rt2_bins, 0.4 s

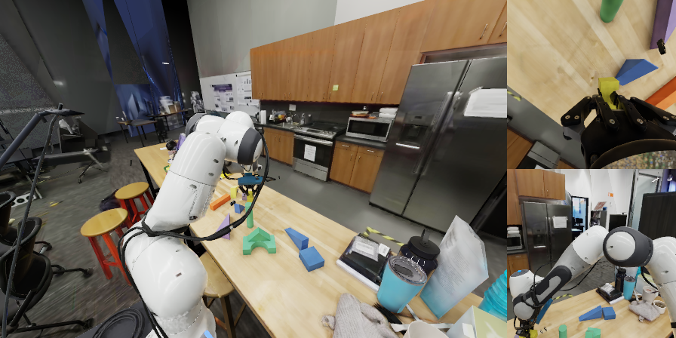R 628 164 74, 1 0 -100, -50 86 -1, 25. Camera -103 -315 688, 77 47 -44, 50 -86 -5

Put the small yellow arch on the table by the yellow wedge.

0 128 128 128 128 128 128 254
